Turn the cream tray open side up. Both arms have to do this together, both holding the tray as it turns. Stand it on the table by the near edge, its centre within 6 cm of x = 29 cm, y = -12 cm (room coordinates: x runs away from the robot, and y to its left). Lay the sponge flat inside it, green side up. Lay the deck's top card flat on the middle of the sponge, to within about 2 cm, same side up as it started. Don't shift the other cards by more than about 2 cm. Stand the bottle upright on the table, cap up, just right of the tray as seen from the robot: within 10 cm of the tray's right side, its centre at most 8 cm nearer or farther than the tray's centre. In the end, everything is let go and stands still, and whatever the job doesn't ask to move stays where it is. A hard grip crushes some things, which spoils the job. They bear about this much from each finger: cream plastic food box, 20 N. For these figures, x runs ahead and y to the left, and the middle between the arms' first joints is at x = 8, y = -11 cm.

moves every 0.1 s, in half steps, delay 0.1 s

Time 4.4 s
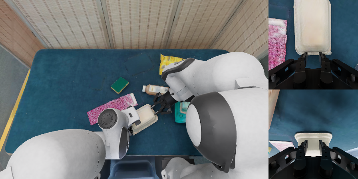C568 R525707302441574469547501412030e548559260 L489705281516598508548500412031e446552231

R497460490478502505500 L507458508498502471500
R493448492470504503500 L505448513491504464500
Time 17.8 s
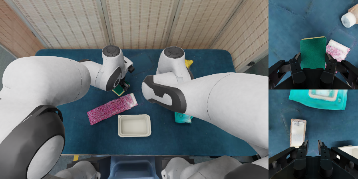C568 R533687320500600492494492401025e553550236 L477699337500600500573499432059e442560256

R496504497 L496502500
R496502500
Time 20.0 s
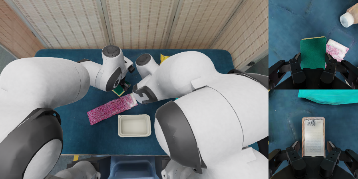C568 R533711333530595494480500402069e534563263 L477698336500600500573500432059e442559256

R500502500500500500460
R500502500500500500468
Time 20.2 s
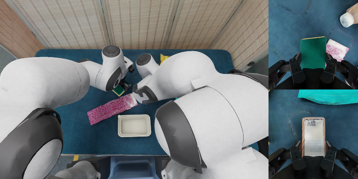C568 R533711333530595494480500402057e534563263 L477698336500600500573500432059e442559256

R501502502500500500477
R501502502500500500477
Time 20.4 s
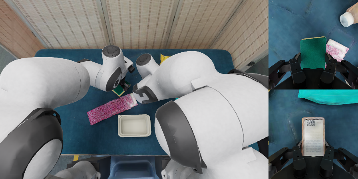C568 R533711333530595494480500402049e534563263 L477698336500600500573500432059e442559256

R500492500500500500477
R500482500
R501456497501500502490
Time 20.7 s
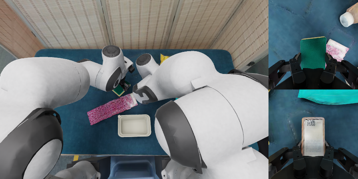C568 R533711333530595494480500402049e534563263 L477698336500600500573500432059e442559256

R501436493501500506490
R502422471502498517490
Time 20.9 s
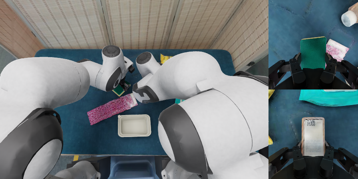C568 R533706333529595495480500402049e537560259 L477698336500600500573500432059e442559256

R503420455503498526490 L501500497
R503432439497490536490 L504496491
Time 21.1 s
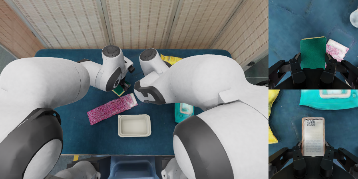C568 R533698330523597496481500402049e542556252 L477698336500600500573500432059e442559255

R500444438492484543490 L506492483
R500468445481474545490 L511486471
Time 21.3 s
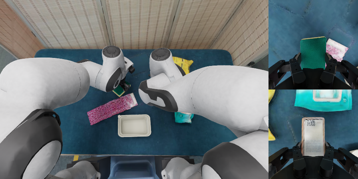C568 R534692326514599496484498401049e548552243 L477698336500600499573499432059e442559255

R499480453476462543490 L514484463500504500500
R496490459473458542490 L518484449500510500500
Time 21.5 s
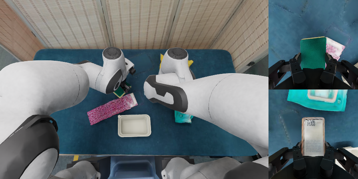C568 R534688318495599488499488401049e553550237 L478696332500600500573500432059e442557252

R498494463473458542490 L520484441500514500500
R499496462472456541490 L522486433500522500500
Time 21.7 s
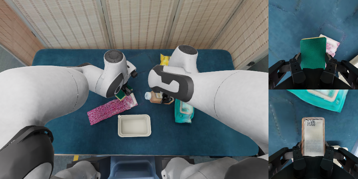C568 R534688313483596476517479404049e553550238 L480695326500600500570500428059e442555248

R499494464472456541490 L525486434500528500500
R497490465470456542490 L524492432500534500500
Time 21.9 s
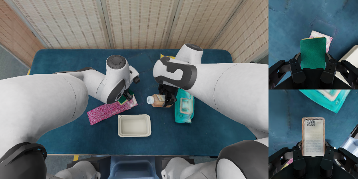C568 R534688308475589463537473411049e552551243 L483693319499600500563500422059e441554243

R499490464470456542490 L524494432502538499500
R501492465470456542490 L525496429501540497500
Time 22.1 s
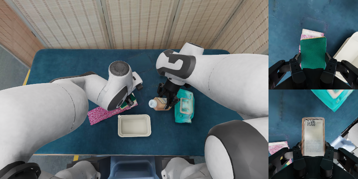C568 R534687303470580448556471422049e550554249 L485692312499600500551501414059e441552238

R500492463472456541490 L525496429499542498500
R500492463471456539490 L524498432499540498500
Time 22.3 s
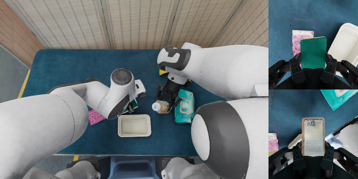C568 R535687299468569435572473436049e548557257 L488692304499600501537501407059e440551233

R502490462471456539490 L525500434499536498500
R503492464471458539490 L522504437499530498500
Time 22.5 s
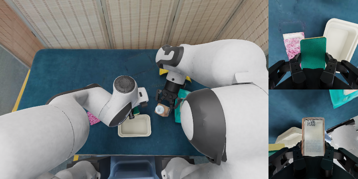C568 R535686294471557423585478452049e546561264 L491692297500600500522500403059e440550229

R504492466471458539490 L522506440500524500500
R504506466476464531490 L520508450500516500500
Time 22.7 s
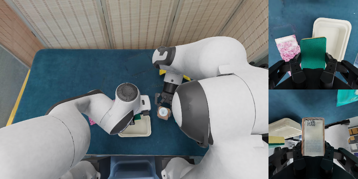C568 R535686290477544413594487469049e544566270 L493692291500600500512500401059e440550226

R502518467481472524490 L517510456499512498500
R503534469490484515490 L512510468499506498500
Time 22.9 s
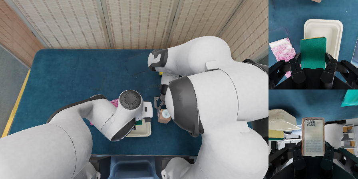C568 R536687287483537408598494479049e542569274 L494693286499600500507500400059e440550224

R503538473495494507490 L511510474
R502532483 L508508482
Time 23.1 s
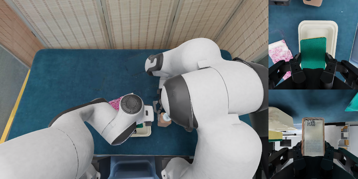C568 R536692283488531406599499487049e541573278 L496694282500600500504500400059e440550224

R499520487 L508506489
R496506497 L504504495
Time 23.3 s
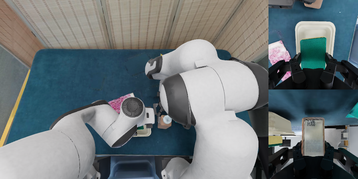C568 R537696281488531406599499487049e540575279 L496695280500600500504500400059e440550223

R496498500 L503502498
R497494502
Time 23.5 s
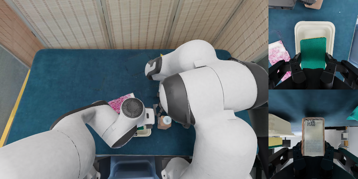C568 R537697281488532406599499487049e540575280 L496695280500600500504500400059e440550224

R498494501
R497494499
R497496499
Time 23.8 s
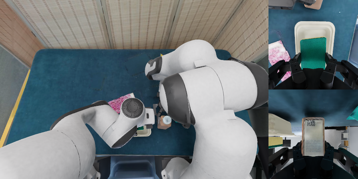C568 R536697281488531406599500487049e540575280 L496695280500600500504500400059e440550224

hold
hold
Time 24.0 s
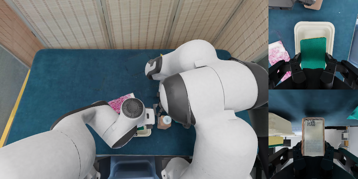C568 R536696281488531406599500487049e541575280 L497695280500600500505500400059e440550224

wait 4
R500504500 L500508500500502500500
R500508500 L500516500
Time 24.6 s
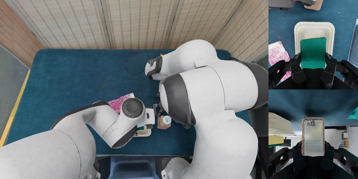C568 R536696281487531406599500487049e541575280 L497695280500600500504500400059e440550224

R500516500 L500530500
R500522500 L499538503500502500500
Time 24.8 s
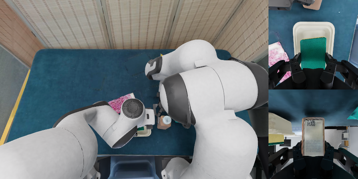C568 R536697281487531406599500487049e540575280 L497698280500600500503500400059e442550226

R501520502 L499538503
R500514504 L499530503
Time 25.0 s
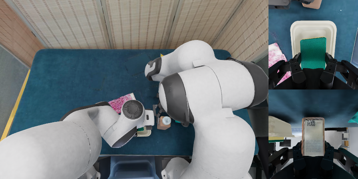C568 R536699280488531406599500487049e540576281 L497702280500600499503499400059e444551231

R499508503 L501516502
R499506503 L501506502
